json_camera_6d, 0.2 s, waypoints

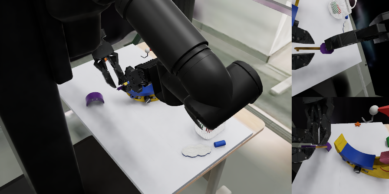R -77 -39 1083, -43 14 89, 43 90 7, 11. L -105 -50 1132, 43 90 7, -88 44 -20, 24. Camera 898, 0 -73 -68
{"right": {"position": [-0.077, -0.039, 1.083], "rotation": [0.792, -0.415, 0.448, 0.434, 0.899, 0.066], "gripper": 0.011}, "left": {"position": [-0.105, -0.050, 1.132], "rotation": [0.210, -0.026, -0.977, -0.877, 0.436, -0.200], "gripper": 0.024}}

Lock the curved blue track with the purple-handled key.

{"right": {"position": [-0.077, -0.039, 1.083], "rotation": [0.792, -0.415, 0.447, 0.434, 0.899, 0.065], "gripper": 0.000}, "left": {"position": [-0.123, -0.085, 1.130], "rotation": [0.212, -0.023, -0.977, -0.877, 0.437, -0.201], "gripper": 0.025}}
